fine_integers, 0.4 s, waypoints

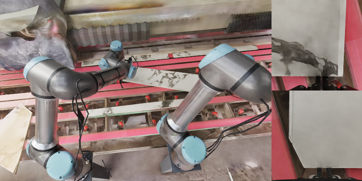R 409 -691 13, -1 0 -100, 96 -28 0, 10. L 612 14 14, 0 0 -100, -96 27 0, 6. Camera -105 -40 1002, 50 -3 -86, -11 -99 -2
40853,-69065,1301,-25102,-18884,122,974,61239,1403,1374,18934,-25029,-25,599

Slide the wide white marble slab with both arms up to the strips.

42645,-69357,1415,-24881,-19173,99,929,61209,1210,1478,19199,-24826,-34,659
